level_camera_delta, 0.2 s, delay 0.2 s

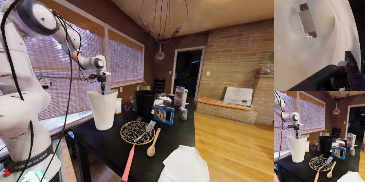R -325 209 817, 2 100 -6, -40 6 91, 4. Camera 510, 0 21 98, 100 -1 0

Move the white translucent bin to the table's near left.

R498508511502499500501
